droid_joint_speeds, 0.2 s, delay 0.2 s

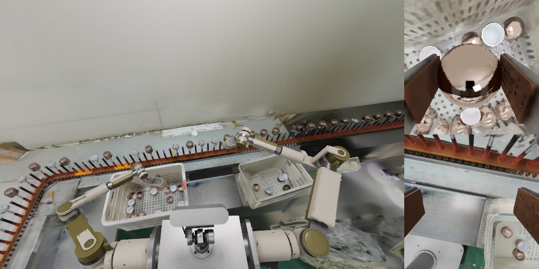R joints 8 57 -94 -99 -77 -135, 604 -221 455, 37 12 -92, 29 -96 -1, 84. L joints 19 40 -99 113 -64 139, 482 305 204, 25 -9 -96, -23 -97 3, 52. Camera -104 -18 1379, 67 -1 -74, -5 -100 -3

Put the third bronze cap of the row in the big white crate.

[0.00, 0.00, 0.00, 0.00, 0.00, 0.00, 0.00, 0.33, -0.07, 0.09, 0.25, 0.19, 0.02, 0.50]
